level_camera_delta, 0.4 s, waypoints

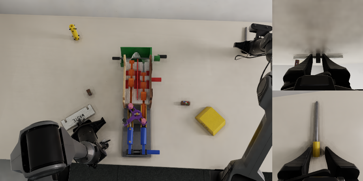R 500 824 537, 11 89 45, 97 0 -23, 32. L -220 823 195, -38 69 61, -84 0 -54, 23. Camera 840, -1 93 38, 100 1 0

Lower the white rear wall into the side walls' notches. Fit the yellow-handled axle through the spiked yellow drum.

R497500504501499500501 L500500500500500500501
